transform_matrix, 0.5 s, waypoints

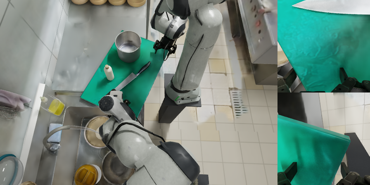R 98 -579 26, 22 19 -96, -97 12 -20, 88. L 348 -163 24, -10 -18 -98, -71 -67 19, 88. Camera 232 110 1079, 1 -35 -94, -100 -4 0
right matrix: -0.080 -0.972 0.219 0.098 -0.975 0.122 0.187 -0.579 -0.208 -0.199 -0.958 0.026; gripper: 0.088
left matrix: 0.694 -0.714 -0.096 0.348 -0.717 -0.673 -0.182 -0.163 0.065 0.195 -0.979 0.024; gripper: 0.088

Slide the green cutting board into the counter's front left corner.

right matrix: -0.082 -0.971 0.222 0.106 -0.975 0.124 0.185 -0.578 -0.207 -0.202 -0.957 0.024
left matrix: 0.687 -0.719 -0.102 0.347 -0.724 -0.666 -0.182 -0.171 0.063 0.199 -0.978 0.024
